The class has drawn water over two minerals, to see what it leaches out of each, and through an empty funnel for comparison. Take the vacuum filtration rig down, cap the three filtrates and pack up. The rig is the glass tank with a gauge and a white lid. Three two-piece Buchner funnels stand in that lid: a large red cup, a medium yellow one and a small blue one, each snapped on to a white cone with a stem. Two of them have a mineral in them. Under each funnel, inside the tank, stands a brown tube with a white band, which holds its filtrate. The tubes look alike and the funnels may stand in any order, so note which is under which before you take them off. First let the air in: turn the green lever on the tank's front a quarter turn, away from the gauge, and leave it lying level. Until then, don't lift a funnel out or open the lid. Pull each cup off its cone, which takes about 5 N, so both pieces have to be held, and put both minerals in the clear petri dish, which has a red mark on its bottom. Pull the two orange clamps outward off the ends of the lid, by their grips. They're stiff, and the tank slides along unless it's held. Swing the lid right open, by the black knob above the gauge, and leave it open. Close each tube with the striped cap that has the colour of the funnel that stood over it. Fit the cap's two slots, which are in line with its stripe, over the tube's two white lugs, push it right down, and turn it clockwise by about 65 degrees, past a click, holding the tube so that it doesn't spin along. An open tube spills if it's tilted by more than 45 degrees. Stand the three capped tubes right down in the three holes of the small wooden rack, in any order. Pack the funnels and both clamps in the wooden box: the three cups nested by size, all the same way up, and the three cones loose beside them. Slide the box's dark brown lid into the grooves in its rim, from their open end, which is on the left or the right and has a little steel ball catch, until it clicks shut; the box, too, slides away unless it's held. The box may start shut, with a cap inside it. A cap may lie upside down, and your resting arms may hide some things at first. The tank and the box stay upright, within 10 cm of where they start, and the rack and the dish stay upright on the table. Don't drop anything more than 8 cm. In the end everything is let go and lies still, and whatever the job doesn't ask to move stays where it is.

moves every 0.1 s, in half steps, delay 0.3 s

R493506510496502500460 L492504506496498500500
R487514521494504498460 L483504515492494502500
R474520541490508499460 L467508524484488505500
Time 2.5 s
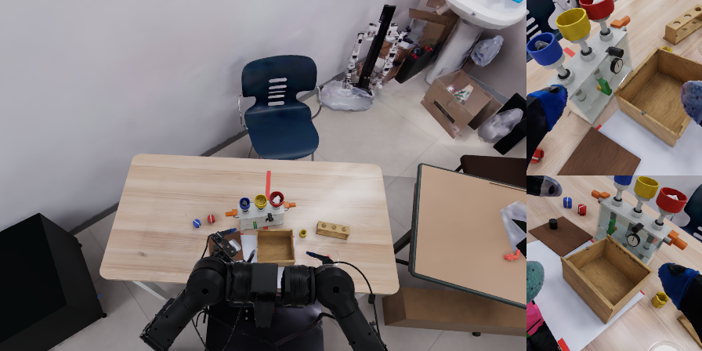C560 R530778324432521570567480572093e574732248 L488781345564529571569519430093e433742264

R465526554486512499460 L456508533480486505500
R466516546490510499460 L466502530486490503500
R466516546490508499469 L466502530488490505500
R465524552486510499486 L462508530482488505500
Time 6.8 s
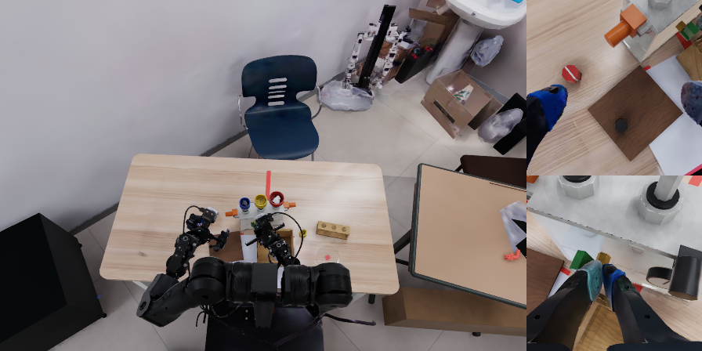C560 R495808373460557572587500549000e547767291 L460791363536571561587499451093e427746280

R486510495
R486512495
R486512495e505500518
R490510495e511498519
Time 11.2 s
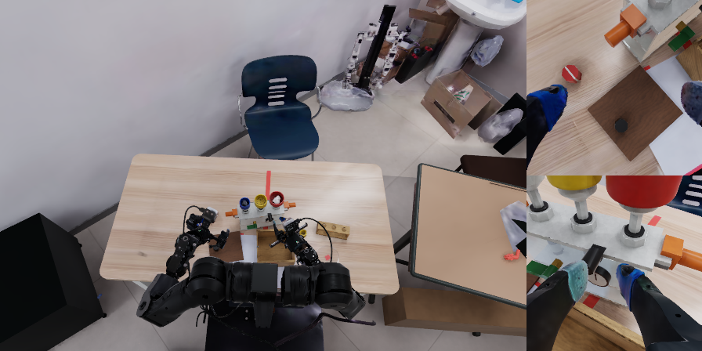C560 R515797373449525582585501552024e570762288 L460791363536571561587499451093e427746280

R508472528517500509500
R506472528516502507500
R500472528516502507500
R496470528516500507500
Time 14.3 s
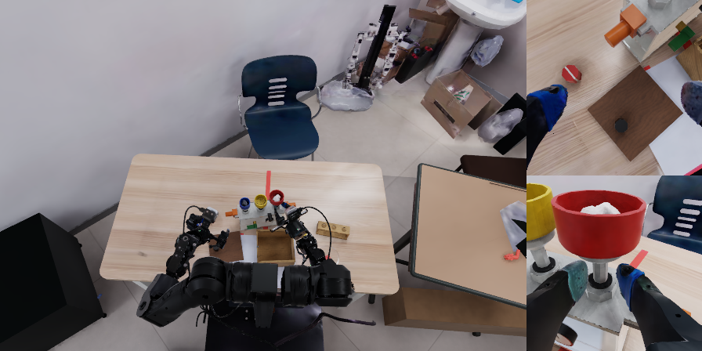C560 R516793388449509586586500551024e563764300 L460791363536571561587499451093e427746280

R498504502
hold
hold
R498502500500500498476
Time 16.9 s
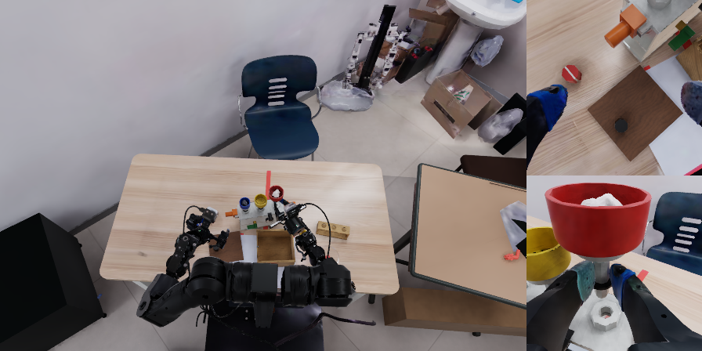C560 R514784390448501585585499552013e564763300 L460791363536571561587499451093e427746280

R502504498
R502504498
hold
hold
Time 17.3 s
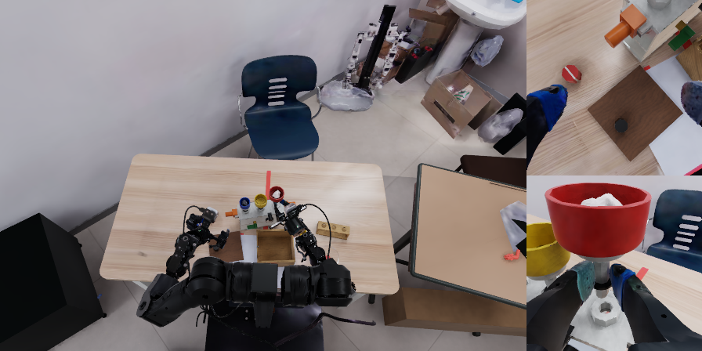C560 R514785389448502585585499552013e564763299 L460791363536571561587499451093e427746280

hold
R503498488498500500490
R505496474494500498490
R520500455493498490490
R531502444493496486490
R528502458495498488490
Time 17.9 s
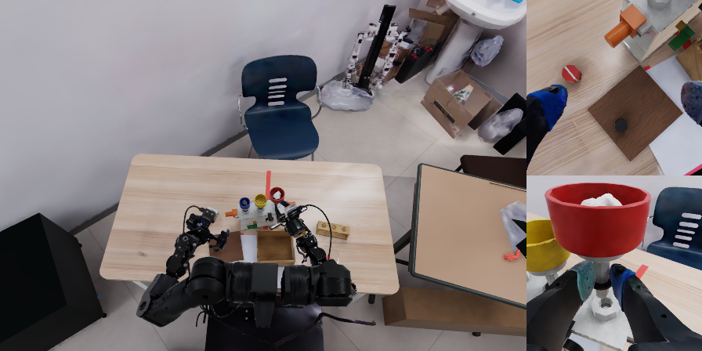C560 R515786387448504586586500552013e566763297 L460791363536571561587499451093e427746280

R532506468497498488490
R544514467499496484490
R560524463499496478490
R556522463499494478490
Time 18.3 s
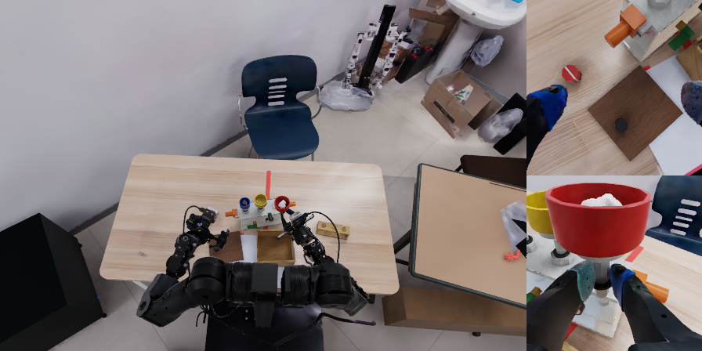C560 R521787379448513584585495553013e573760290 L460791363536571561587499451093e427746280

R556520465499494478490
R558522465499494478490
R535514476499494488490
R535516476499494488490
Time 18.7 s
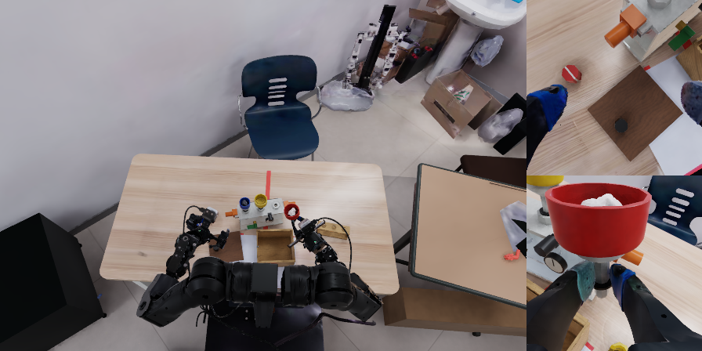C560 R533792372449522583582484555013e581755286 L460791363536571561587499451093e427746280

R546520471501494482490
R564530464499496476490
R541520478499498486490
R541518478499498486490
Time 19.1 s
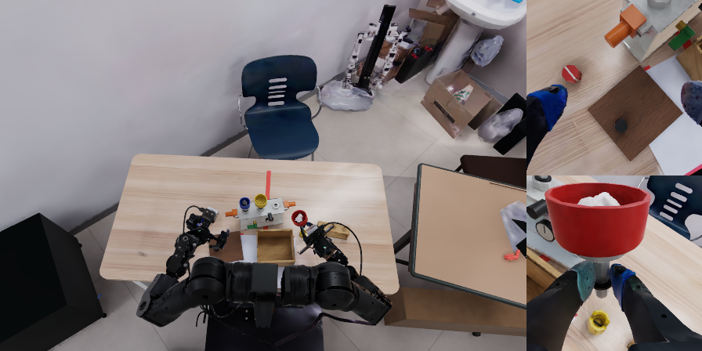C560 R541795367448527581578475558013e586750283 L460791363536571561587499451093e427746280

R551520473499496482490
R564528466499496476490
R543520478499496484490e505490490
R541520476499496486490
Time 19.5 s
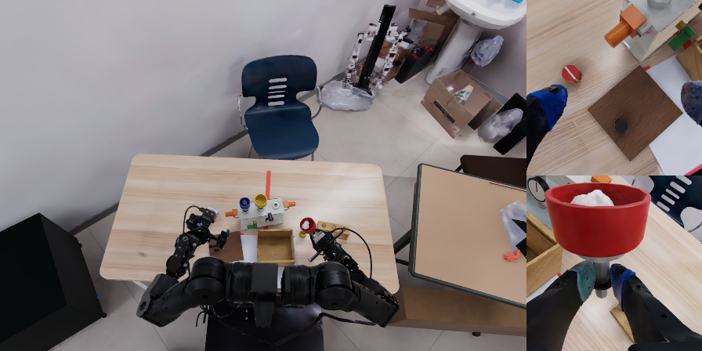C560 R550799361450534580573467560013e589745282 L460791363536571561587499451093e427746280

R550520471499496484490
R564530462497496478490
R545518477499498484490
R543520478499498484490
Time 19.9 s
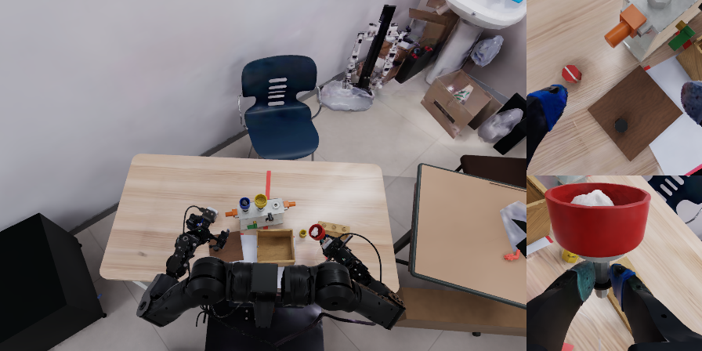C560 R560804356453540578567458562013e591742280 L460791363536571561587499451093e427746280

R550522471499494482490
R566530464497494476490
R543520476499498484490
R535516478499498488490
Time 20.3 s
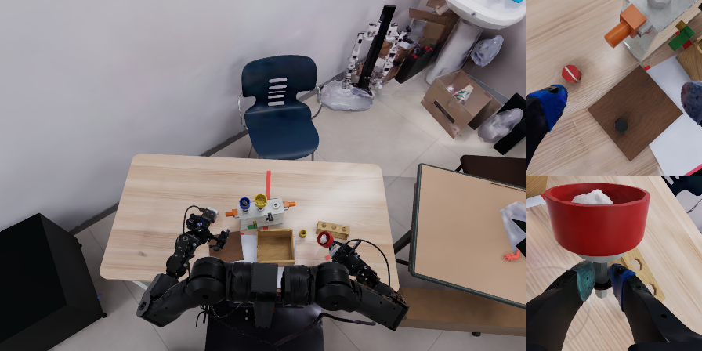C560 R570808351456546577560451563013e593739280 L460791363536571561587499451093e427746280

R533516476499496488490
R539520476497498486490
R529516480497496490490
R523512483498496492490
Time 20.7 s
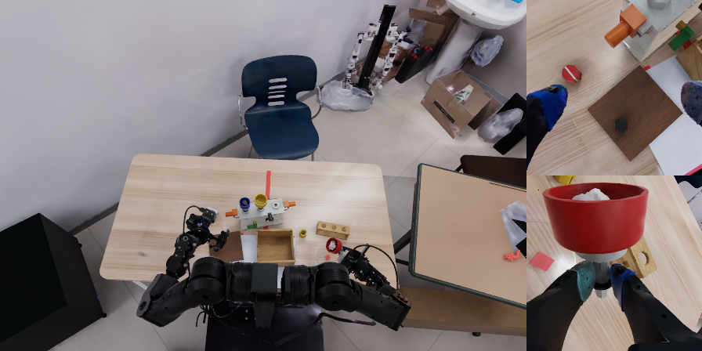C560 R579811347460551576553445564013e593738279 L460791363536571561587499451093e427746280

R518508491500498492490
R512504495
R512506493500498496490
R512506495502498496490
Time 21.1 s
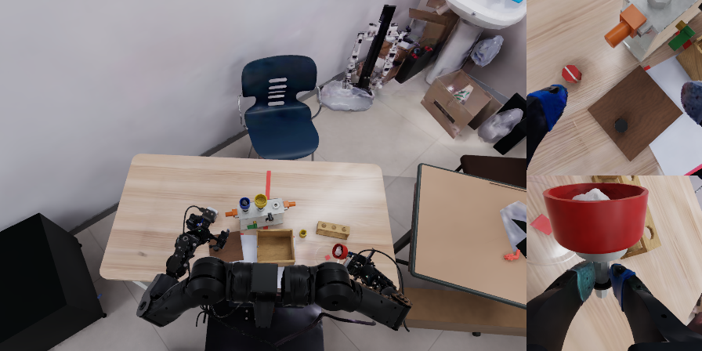C560 R585815343463555575548442566013e593738280 L460791363536571561587499451093e427746280

R512504495502498496490
R510506495500498496490
R506504498
hold
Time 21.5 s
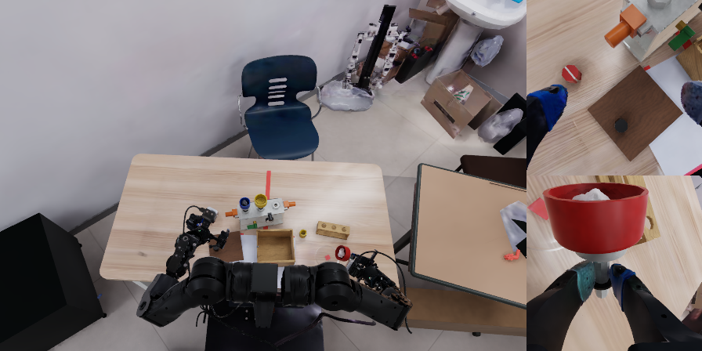C560 R588816342465556575545441566013e593738280 L460791363536571561587499451093e427746280

hold
hold
hold
hold
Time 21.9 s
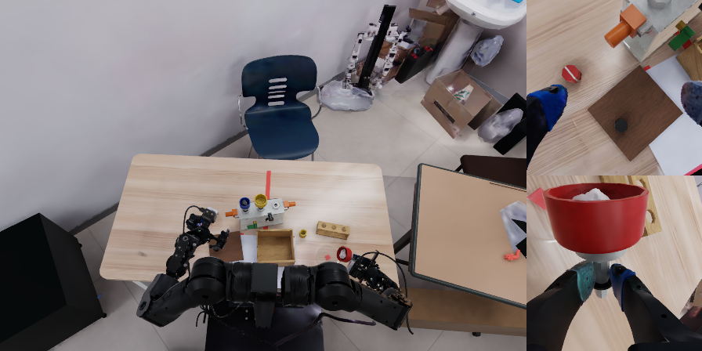C560 R590816341465557574544440567013e593739280 L460791363536571561587499451093e427746280

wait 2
R500502500500500494490
R500502498499500490490
R498504496499500480490
R500506496496500470490
R494506496496500466490
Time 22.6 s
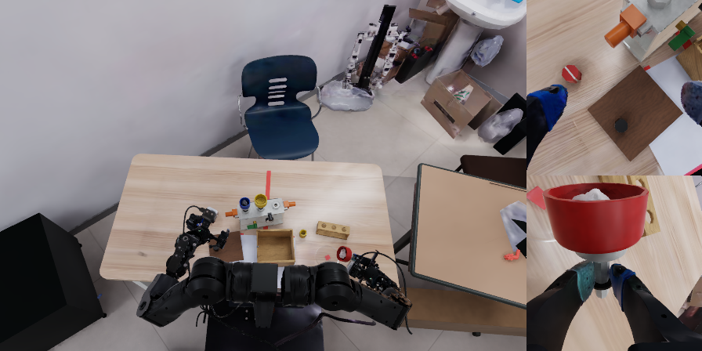C560 R590816342467558575543439566013e593738280 L460791363536571561587499451093e427746280

R492506496496498466490
R490510495496498466490
R492510496496498464490
R488508497496500464490
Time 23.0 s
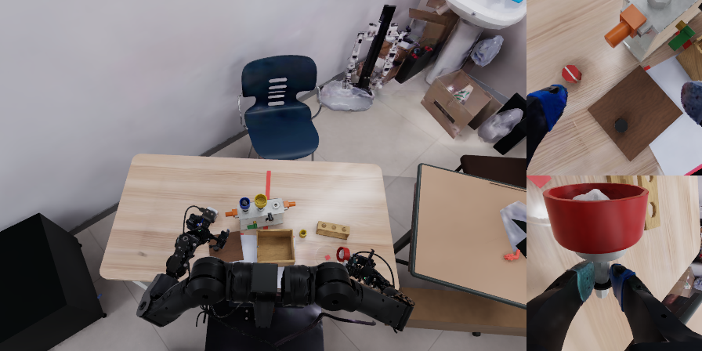C560 R590818342481564574529431567013e594735279 L460791363536571561587499451093e427746280

R488506499496500464490
R486502501498500468490
R486500501498500470490
R486496501496500472490
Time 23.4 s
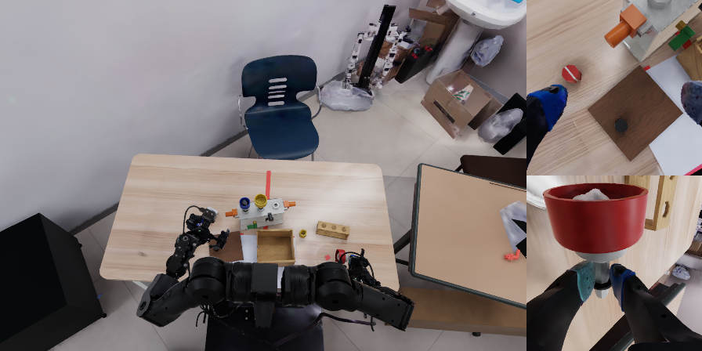C560 R590820341499569572509428569013e595735279 L460791363536571561587499451093e427746280

R484494503496500472490
R484490505498500472490
R484490503498500472490
R486490501498500472490
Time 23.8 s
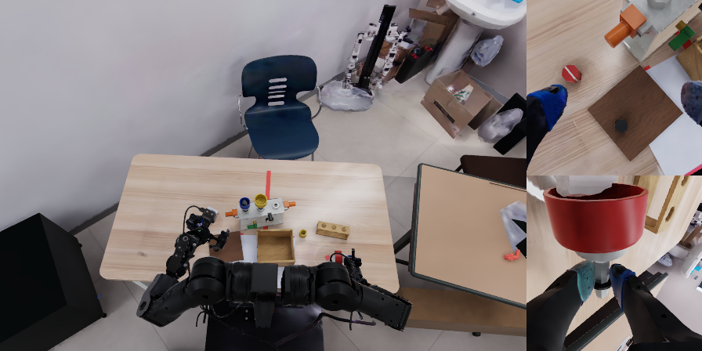C560 R589820341515569570493430571013e594737279 L460791363536571561587499451093e427746280

R484488503498500472490
R484486501498500472490
R484482503498500472490
R484484503499500474490
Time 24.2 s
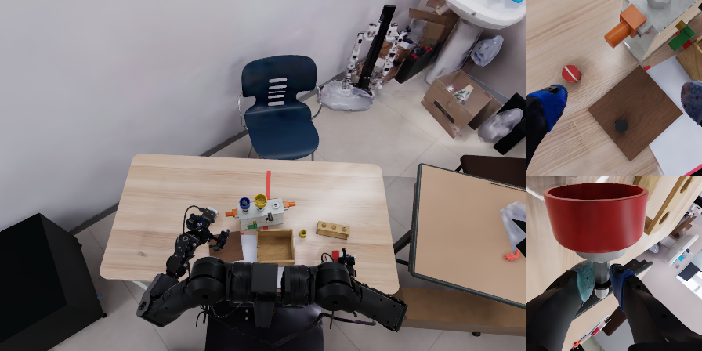C560 R587819341530566569478434572013e592740278 L460791363536571561587499451093e427746280

R484484503501500476490
R490488503501500482490
R492490500499500488490
R498492502500500492490
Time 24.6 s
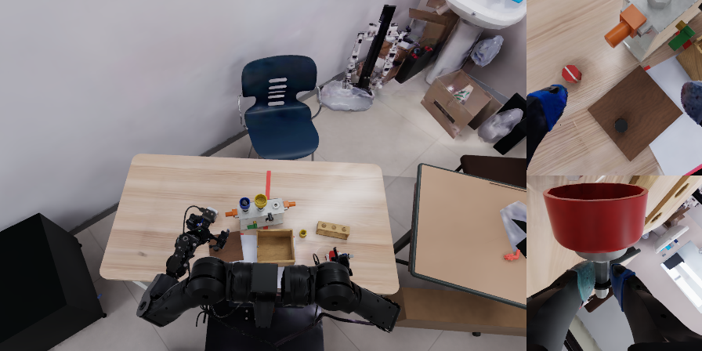C560 R585816341542560568466441573013e589744278 L460791363536571561587499451093e427746280

R498496502
hold
hold
hold
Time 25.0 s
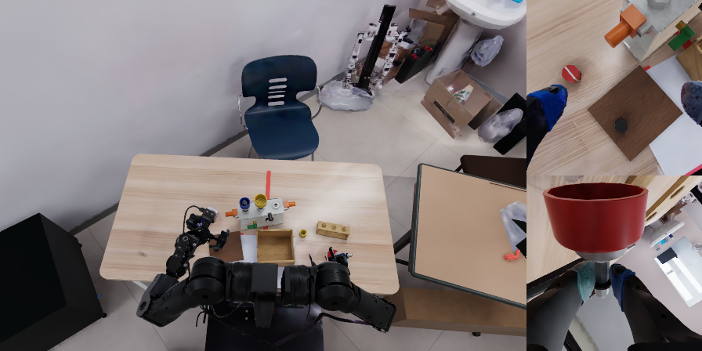C560 R584815341546557568462443573013e587746278 L460791363536571561587499451093e427746280

hold
hold
hold
R498492500500500506490 L510498497500504498485
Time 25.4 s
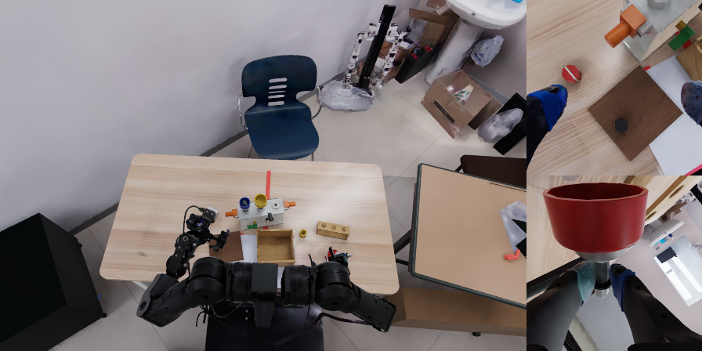C560 R584815341546557568462444573013e587746278 L460791363536571561587499451093e427746280

R498486500501500512490 L522494493500508496485
R500476498501500522490 L545486485499516490491
R500466496502500532490 L567482478499524484500
R494462500502498534490 L573480474499528484500
R488466501500498534490 L573480476499528484500
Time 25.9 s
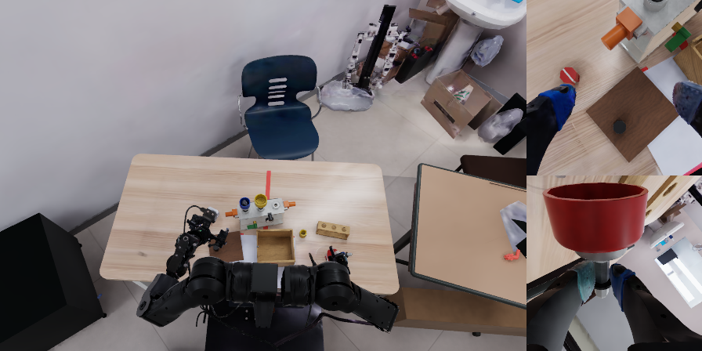C560 R583813341543559568465441573013e589744278 L462790362538570560586498448079e427746280

R488478499499498526490 L555484481499522488500
R476482501495496524490 L555484481499522488500
R460486502492494529490 L565480478499526486500
R464486508495494524490 L555482483501520486500
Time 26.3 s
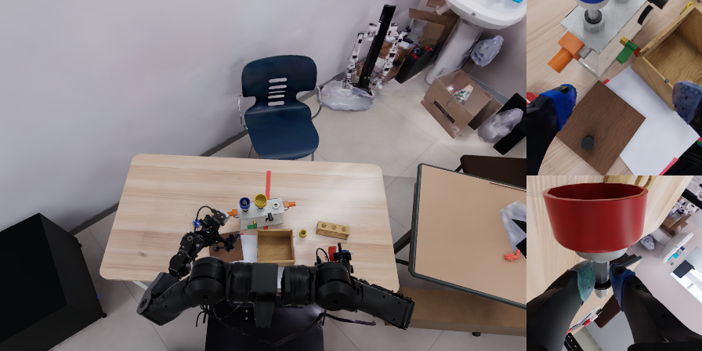C560 R582806342529566569478434572012e596733280 L475787358555565552574489434078e427747281

R460490506493496524490 L555482483501520486500
R450490507490494529490 L567480476499524484500
R456490508493494524490 L557480481499520486500
R459486514495494524490 L557482483501522486500
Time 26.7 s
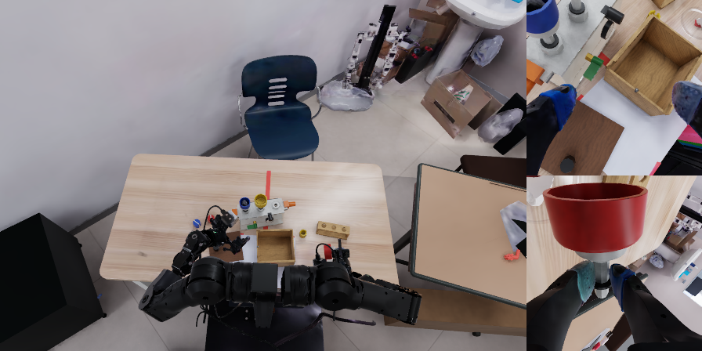C560 R575804342515573567488434575012e598728282 L486784354567561542563484424078e428748284

R451488511492494529490 L565480478501526486500e504510534
R459486512495494522490 L555484483499520488500e500504532
R455486513493494524490 L549488489499516490500
R441488511490492533490 L553494489499516490500
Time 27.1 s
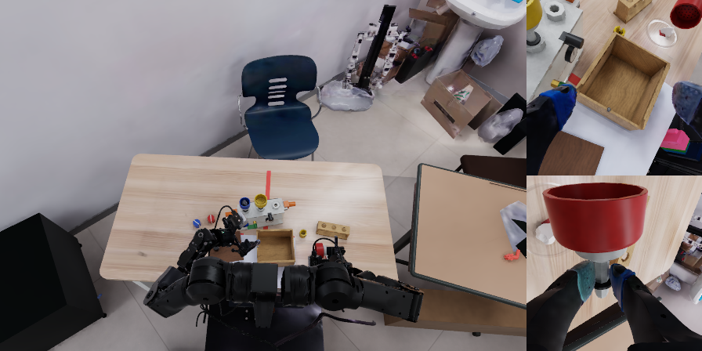C560 R566803343499579562497438579012e599726283 L498781350578554531548479415078e430751288

R431480518490492539490 L548496491499512490500
R433482516490492539490 L532502496500508494500
R435482520490494539490 L514506501e497496518
R437484518490494537490 L504504502e489490517
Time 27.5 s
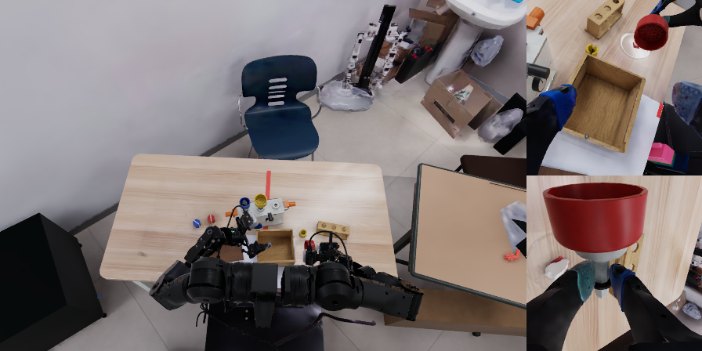C560 R555800345480581555504444583012e599727284 L508779348585548521536475410078e431753293

R441484519490494535490 L496504502
R449486515490494533490
R463490512493498524490
R468494508495498518490
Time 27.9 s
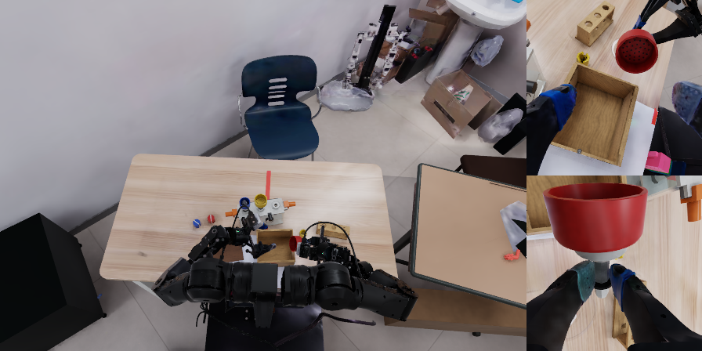C560 R541797347456576547513454588012e597733285 L511779347587546518532475409078e432754296

R470494506495498518490 Le488490509
R474494505495498516490 Le489488511
R482496505495498512490
R482496505497498512490
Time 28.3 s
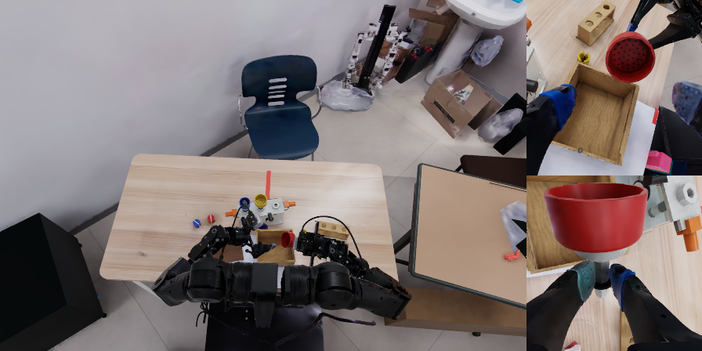C560 R533794349443570542517460590012e594738286 L511779347587546519533475409078e432754296

R488496505498500508490e505494516
R488496503496500508490e505492518
R490496505496498508490
R486496505497500510490 Le491490511
